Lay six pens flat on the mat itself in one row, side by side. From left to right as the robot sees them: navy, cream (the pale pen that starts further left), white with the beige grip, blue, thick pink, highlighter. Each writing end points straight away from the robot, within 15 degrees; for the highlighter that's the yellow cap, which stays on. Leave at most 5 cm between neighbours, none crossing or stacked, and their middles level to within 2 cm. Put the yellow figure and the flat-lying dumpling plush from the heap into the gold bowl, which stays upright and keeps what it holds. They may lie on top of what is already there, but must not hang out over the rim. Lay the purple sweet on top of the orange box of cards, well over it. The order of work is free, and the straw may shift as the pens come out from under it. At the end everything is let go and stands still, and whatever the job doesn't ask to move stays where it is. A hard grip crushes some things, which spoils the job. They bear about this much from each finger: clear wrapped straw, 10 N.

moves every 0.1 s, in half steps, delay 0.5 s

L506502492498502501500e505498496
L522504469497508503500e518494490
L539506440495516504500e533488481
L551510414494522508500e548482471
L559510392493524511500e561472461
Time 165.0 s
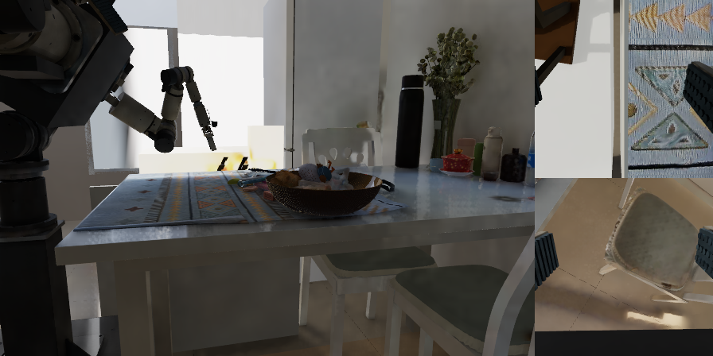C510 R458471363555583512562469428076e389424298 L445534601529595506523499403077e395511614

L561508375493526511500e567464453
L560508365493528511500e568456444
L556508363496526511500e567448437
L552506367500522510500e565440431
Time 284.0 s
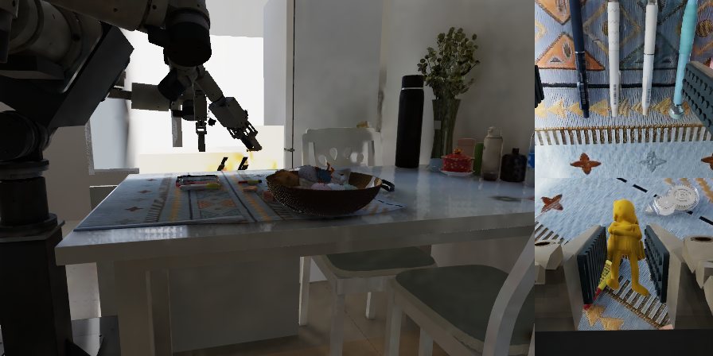C510 R489522522547571552574501432023e460448419 L442530546500600499522499402075e424474601

R500482500e492474499
R500474500e489466499
R503470500
R500472500
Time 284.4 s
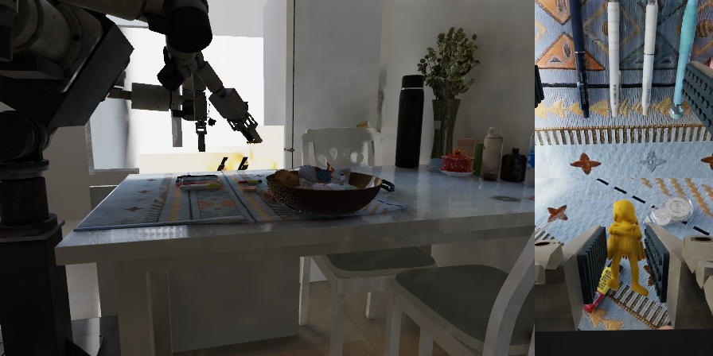C510 R489515522547571552574501432023e459441419 L442530546500600499522499402075e424474601

R500474500
R500474500
R500472500e484468500
R500482500e483470501
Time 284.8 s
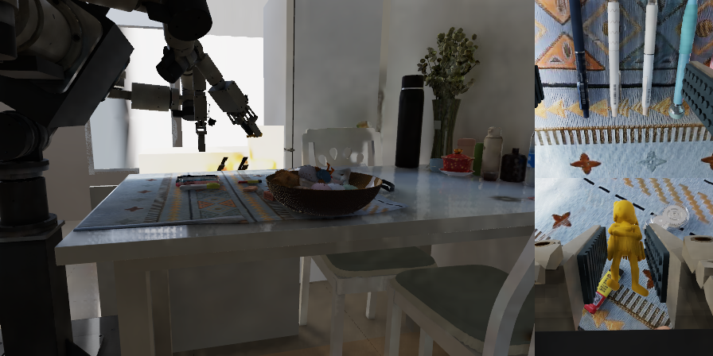C510 R489510522547571552574501432023e457437419 L442530546500600499522499402075e424474601

R503492500
hold
hold
hold
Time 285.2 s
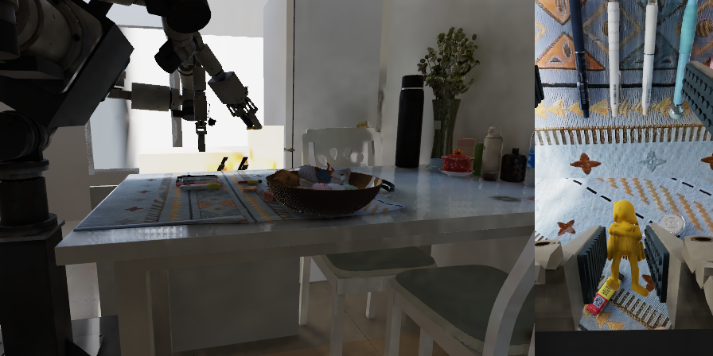C510 R489505522547571552573501432023e456433418 L442530546500600499522499402075e424474601

R509502492e505500493
R536508465497504497490e519500479
R571518432494510492490e535502461
R597526400492514491490e548504442
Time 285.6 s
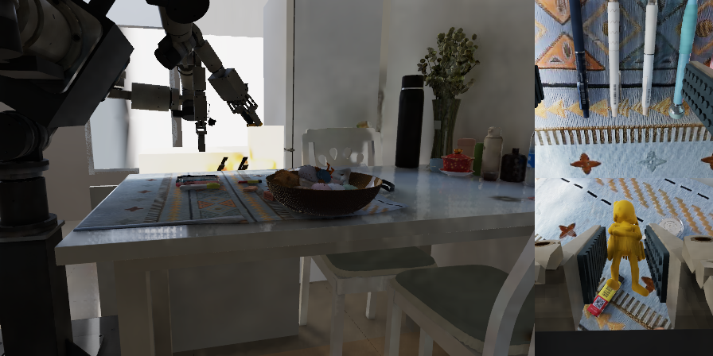C510 R489504522547571552573501432023e456430417 L442530546500600499522499402075e424474601

R608532370491516492490e555506422
R611538345488518492490e556506407
R604540330488518492490e552508396
R588542320489518493490e544510386
R568542318489518496490e534510384
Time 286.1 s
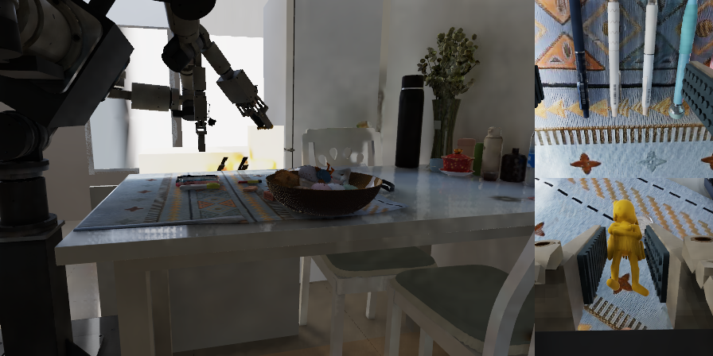C510 R503507508554570546569495428023e462431409 L442530546500600499522499402075e424474601

R547540324492516499490e523510383
R529536339496516501490e512510389
R514530359498514501490e503508402
R503522387498512501490e498506419
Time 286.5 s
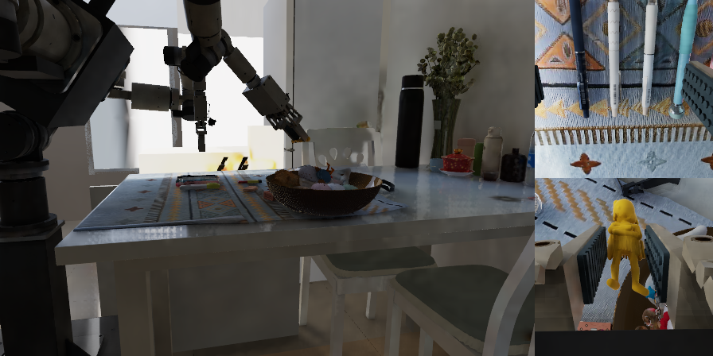C510 R523515476563570534560485421023e471432390 L442530546500600499522499402075e424474601

R498514419498510501490e496506441
R497510456e496504467
R499504483e498500488
R499500496
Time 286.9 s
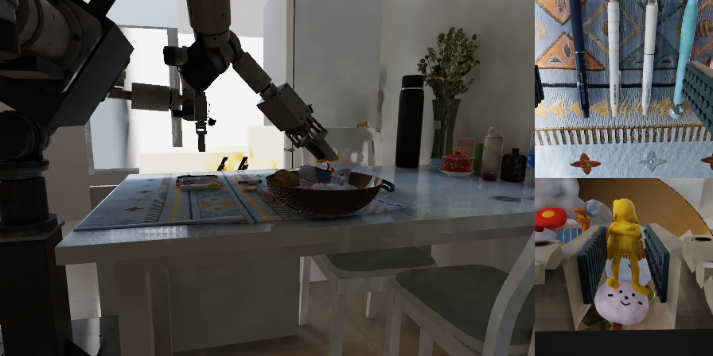C510 R532524436567571522549480415023e476434365 L442530546500600499522499402075e424474601

hold
hold
hold
R500512500
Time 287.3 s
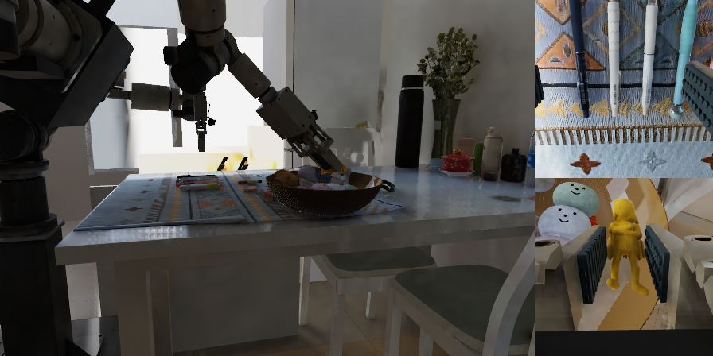C510 R532526424568571519546480413023e476435355 L442530546500600499522499402075e424474601

R500524500
R500528500
R500528500
R500528500
R500528500
R499522498
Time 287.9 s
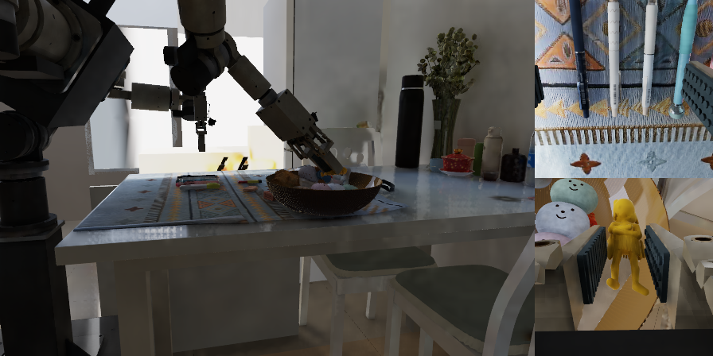C510 R532528424568571519545480413023e476437355 L442530546500600499522499402075e424474601

R499516498
R500514500
R500512500
R500512500
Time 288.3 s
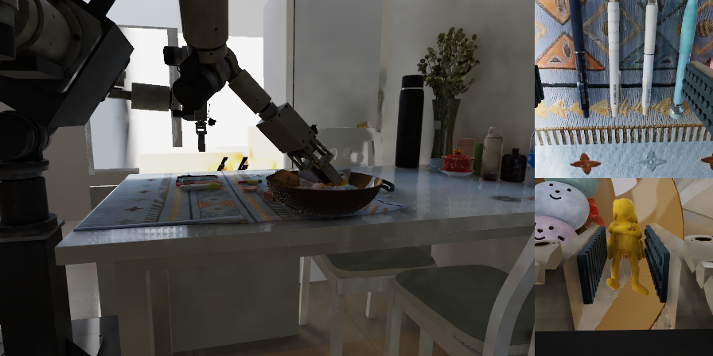C510 R532533424568571519545480413023e477441356 L442530546500600499522499402075e424474601

R500508500500500500514
R500502500500500500509
R500500500500500500506
hold
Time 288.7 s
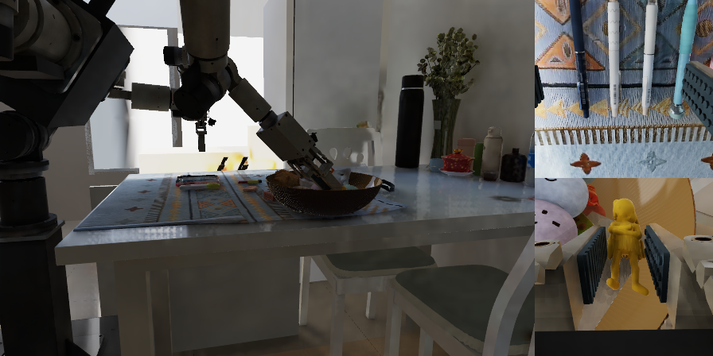C510 R532537424568571519545480413023e478444356 L442530546500600499522499402075e424474601

hold
hold
R500488500
R500476500
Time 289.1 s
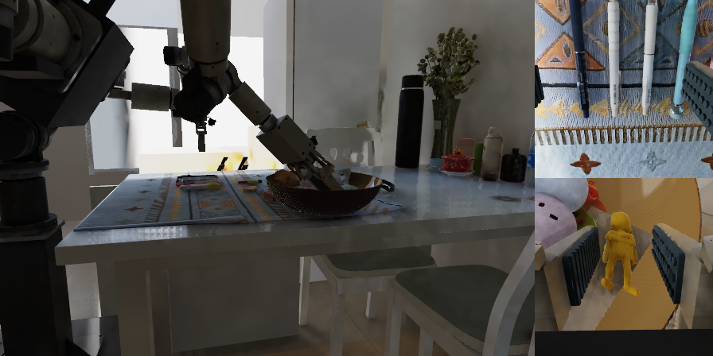C510 R532538424568571519545480413032e478444356 L442530546500600499522499402075e424474601

R500478500
R500478500
R500474500
R501472502
R501472502
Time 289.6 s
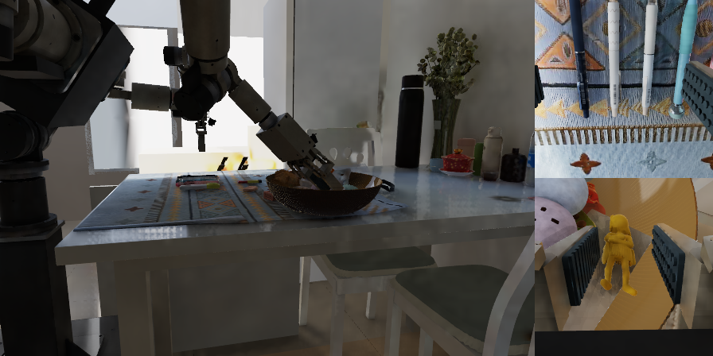C510 R532536424568571519545480413032e478443356 L442530546500600499522499402075e424474601

R500472500
R500472500
R500472500
R500478500
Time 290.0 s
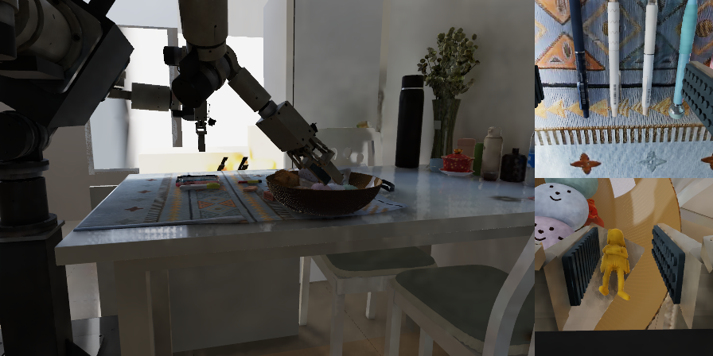C510 R532530424568571519545480413032e477439355 L442530546500600499522499402075e424474601

R501478502500500500540
R500474500500500500540
R500472500500500500532
R501474502500500500514
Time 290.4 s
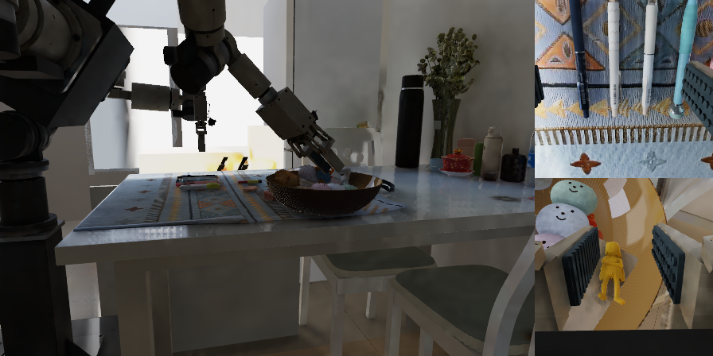C510 R532524424568571519545480413032e475434354 L442530546500600499522499402075e424474601

R501472502
R500474500
R500486500
hold
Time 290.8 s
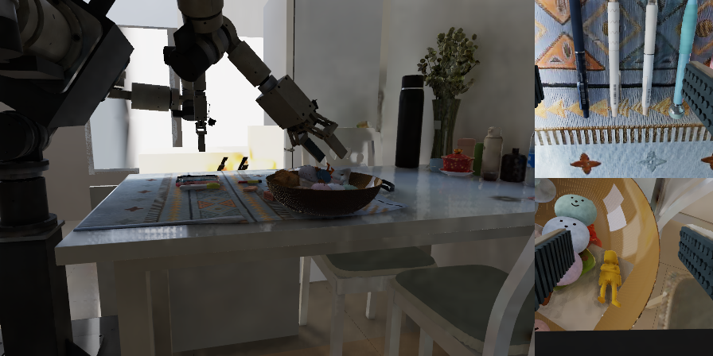C510 R532519424567572518545480413072e473430354 L442530546500600499522499402075e424474601

hold
hold
hold
hold
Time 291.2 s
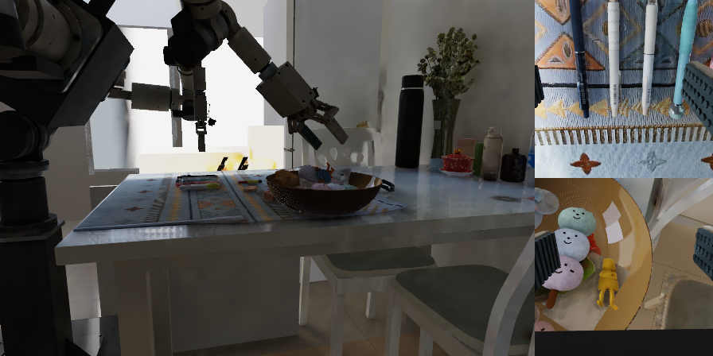C510 R532514424568571518545480413074e472427353 L442530546500600499522499402075e424474601

hold
hold
hold
hold
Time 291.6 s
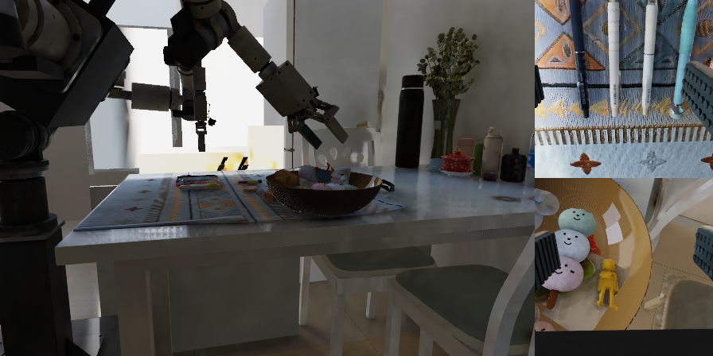C510 R532514424568571518545480413074e472427353 L442530546500600499522499402075e424474601

hold
hold
hold
hold
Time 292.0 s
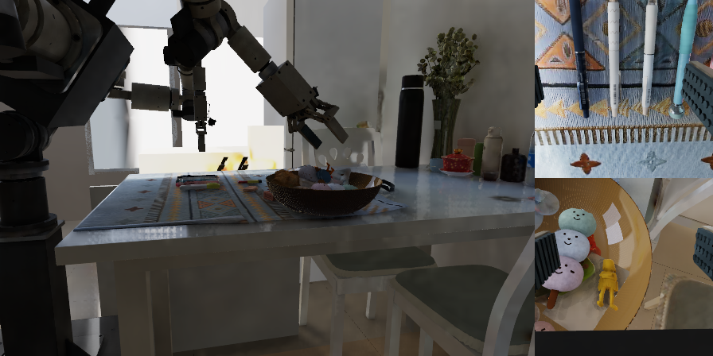C510 R532514424568571519545480413074e472427353 L442530546500600499522499402075e424474601

done
